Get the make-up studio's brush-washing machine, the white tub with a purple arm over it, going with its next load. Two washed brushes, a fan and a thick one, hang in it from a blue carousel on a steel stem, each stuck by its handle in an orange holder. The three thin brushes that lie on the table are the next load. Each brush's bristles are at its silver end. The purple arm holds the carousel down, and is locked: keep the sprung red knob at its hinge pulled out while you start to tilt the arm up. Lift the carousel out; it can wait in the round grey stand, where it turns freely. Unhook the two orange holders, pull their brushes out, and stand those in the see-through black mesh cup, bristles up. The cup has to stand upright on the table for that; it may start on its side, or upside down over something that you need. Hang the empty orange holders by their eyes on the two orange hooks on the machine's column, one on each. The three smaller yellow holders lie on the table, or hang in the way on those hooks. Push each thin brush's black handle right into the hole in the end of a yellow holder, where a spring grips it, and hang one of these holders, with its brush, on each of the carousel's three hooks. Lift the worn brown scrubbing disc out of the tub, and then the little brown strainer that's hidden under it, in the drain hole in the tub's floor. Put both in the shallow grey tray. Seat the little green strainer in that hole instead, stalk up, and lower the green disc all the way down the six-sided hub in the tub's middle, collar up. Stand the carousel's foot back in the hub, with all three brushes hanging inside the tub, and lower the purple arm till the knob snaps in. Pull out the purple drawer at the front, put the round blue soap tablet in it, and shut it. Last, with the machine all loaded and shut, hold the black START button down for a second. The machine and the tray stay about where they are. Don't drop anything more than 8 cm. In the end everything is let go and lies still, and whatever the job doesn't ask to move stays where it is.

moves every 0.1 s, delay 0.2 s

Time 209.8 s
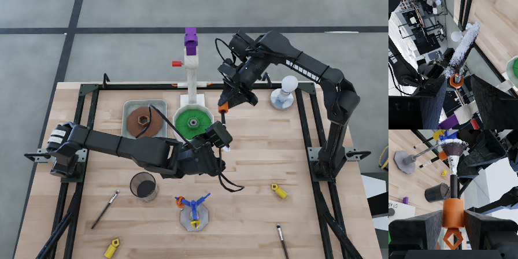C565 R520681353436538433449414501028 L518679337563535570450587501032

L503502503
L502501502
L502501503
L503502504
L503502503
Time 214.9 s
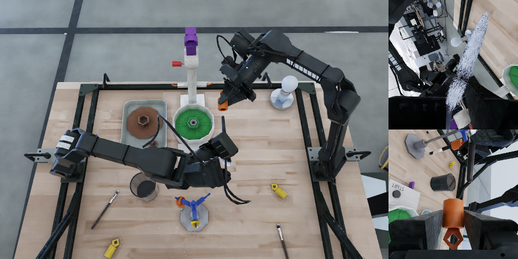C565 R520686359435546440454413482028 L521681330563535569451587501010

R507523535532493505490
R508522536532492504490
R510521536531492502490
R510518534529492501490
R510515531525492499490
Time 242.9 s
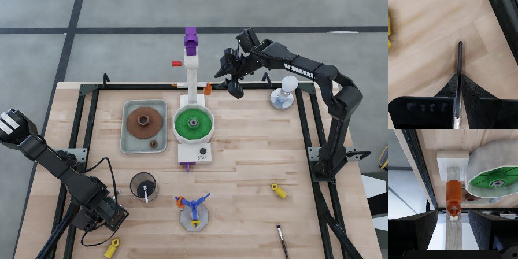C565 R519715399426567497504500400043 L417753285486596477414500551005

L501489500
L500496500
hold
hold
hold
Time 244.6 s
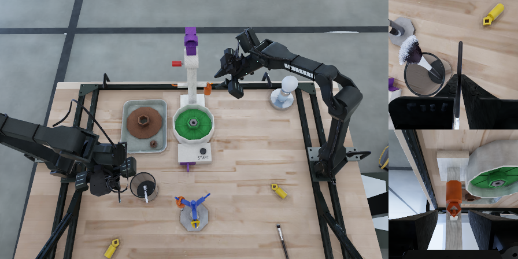C565 R519715399426567497504500400043 L438722303528590467405520476005

hold
L505498500499497500496
L521494501496491499496
L542489504493483497496
L561484509489476496496
L575482516486471495496
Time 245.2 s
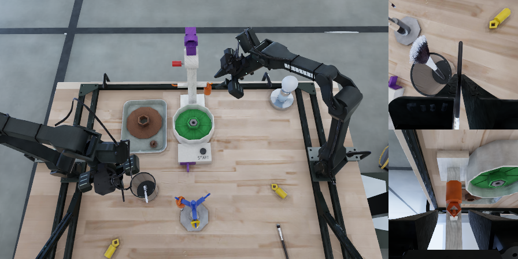C565 R519715399426567497504500400043 L443720304531589466408520468005

L583482525484469494496
L585484534483468493496
L582487540483470493496
L573491544483473493496
L561493543485477493496
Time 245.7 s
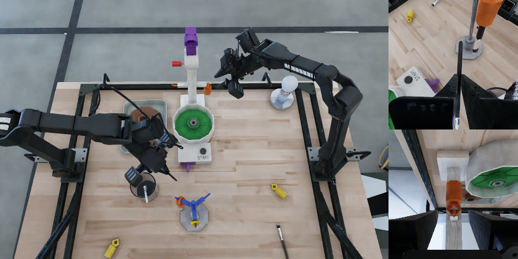C565 R519715399426567497504500400043 L481713315557576468438514422005

L545496536489483495496
L526498522493490497496
L510500509497496499496
L502500502
hold
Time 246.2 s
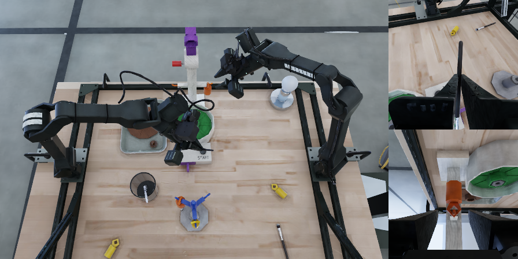C565 R519715399426567497504500400043 L505711332572564475466501406005

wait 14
R505499495497501499500
R520497483490506496500
R538496465482511491500
R554496448475516488500
R565499437471519485500
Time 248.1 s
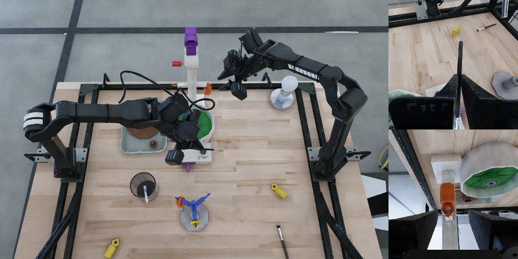C565 R524714394428569495499492400043 L505711332572564475467501406005

R569503431469521483500
R568506430470522483500
R561509436474520484500
R547509448480516487500
R529507468488510492500
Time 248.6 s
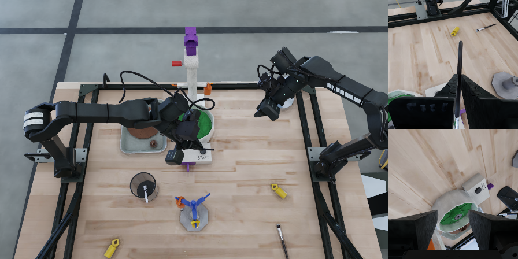C565 R556713362444581480460453422043 L505711332572564475467501406005

R511503487495504497500
R502500498
hold
hold
hold
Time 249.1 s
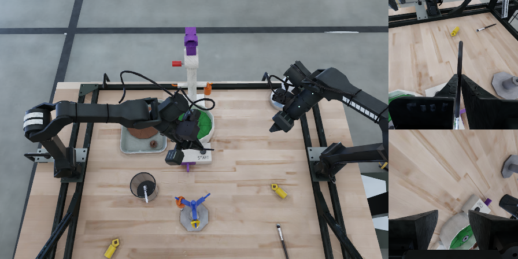C565 R566714351449583475446447435043 L505711332572564475467501406005

R499503497499500498500
R495509488494498494500
R492518475488496488500
R491526464484495482500
R494531453482493476500
R500535445483493471500
R508535442487492467500
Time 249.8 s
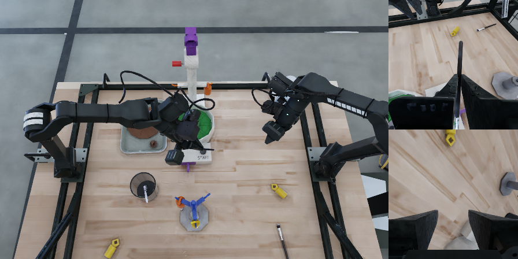C565 R563722340467585458440447440043 L505711332572564475467501406005

R517534443492491464500
R524531448497491464500
R528527455501492467500
R528522465504492472500
R524516476505494479500
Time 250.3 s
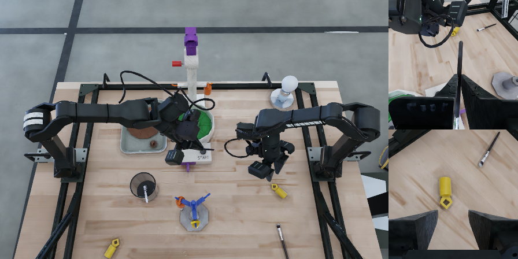C565 R569738313523580445426478436043 L505711332572564475467501406005

R515509487504496488500
R506504495502499495500
R501501499
hold
hold
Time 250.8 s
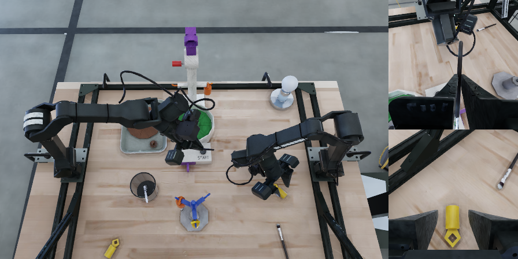C565 R577744304547574452428500430043 L505711332572564475467501406005

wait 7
R501507500
R501512500
R501513500
R500510500
R501509500
R500507500
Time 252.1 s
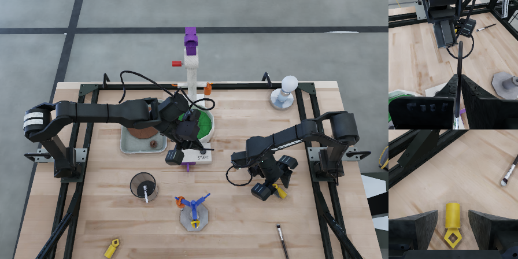C565 R577748304547574452428500430043 L505711332572564475467501406005

R501506500
R500505500
R500505500
R501505500
R500504500
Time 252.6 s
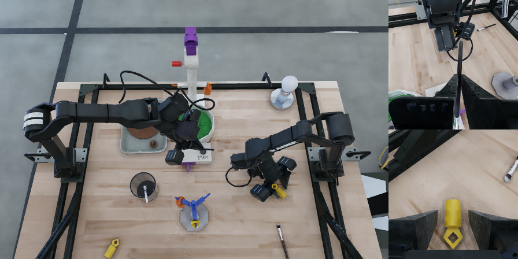C565 R577751304547574452428500430043 L505711332572564475467501406005

R500502500
hold
hold
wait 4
R500500500500500500460
R500500500500500500460
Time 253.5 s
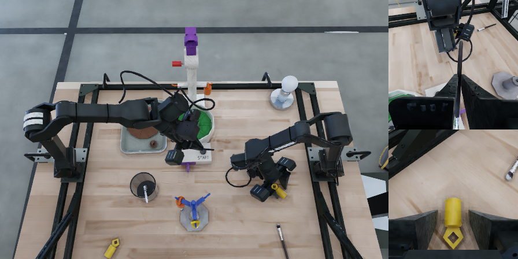C565 R577752304547574452428500430043 L505711332572564475467501406005

R500500500500500500469
R500500500500500500479
R500500500500500500479
R500500500500500500479
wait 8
L496493503498500494496
L491485505496501487496
L488480507496501484496
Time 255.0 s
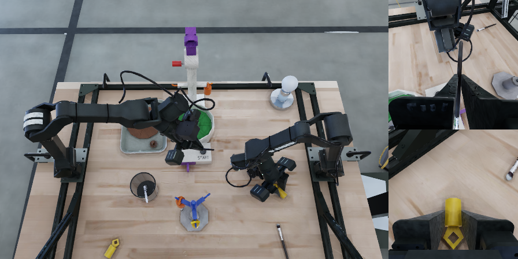C565 R577752304547574452428500430022 L505711332573563475466501406005

L488479506496501483496
L488479506497501483496
L487479507497502483496
L487478507498502484496
L487479507499503484496
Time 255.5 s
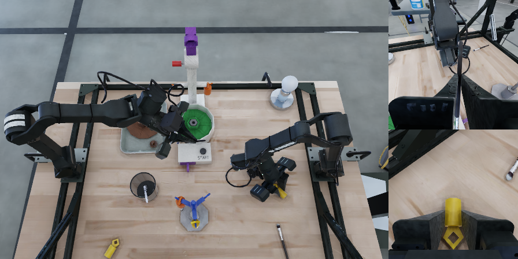C565 R577752304547574452428500430022 L499701335587539470466505406005

L492488504500502491496
L497496501500501497496
hold
hold
hold
